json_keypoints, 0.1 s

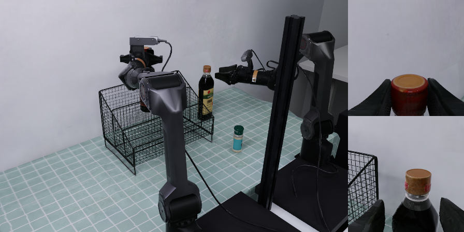R 434 -269 228, 89 46 -3, 46 -88 5, 51. L 508 45 364, 71 -70 5, -70 -71 1, 30. Camera -473 694 735, 69 -55 -48, -62 -78 0
{"right": {"points": [327.4, -325.0, 232.4, 417.3, -238.1, 226.7, 450.2, -300.8, 229.9]}, "left": {"points": [422.7, 129.0, 357.8, 490.4, 27.0, 363.8, 525.5, 62.5, 363.2]}}

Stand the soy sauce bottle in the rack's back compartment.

{"right": {"points": [330.3, -330.8, 231.8, 422.1, -245.5, 228.5, 453.8, -310.1, 228.0]}, "left": {"points": [412.1, 128.5, 356.5, 485.9, 36.4, 380.3, 500.3, 50.2, 380.8]}}
